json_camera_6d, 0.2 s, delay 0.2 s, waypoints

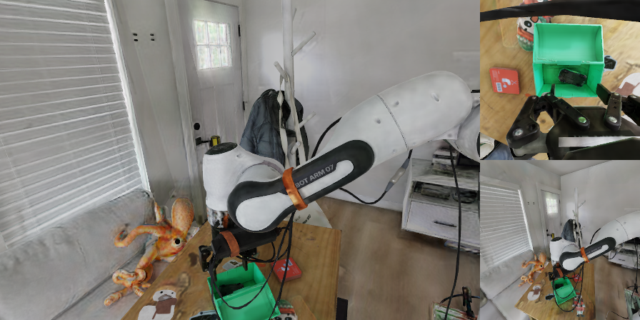R -25 292 678, 5 93 36, -92 18 -34, 80. Camera 597, -6 -93 -36
{"arm": {"position": [-0.025, 0.292, 0.678], "rotation": [0.382, 0.315, -0.869, -0.923, 0.183, -0.339], "gripper": 0.080}}

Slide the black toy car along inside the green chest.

{"arm": {"position": [-0.025, 0.294, 0.682], "rotation": [0.371, 0.311, -0.875, -0.926, 0.188, -0.326], "gripper": 0.079}}
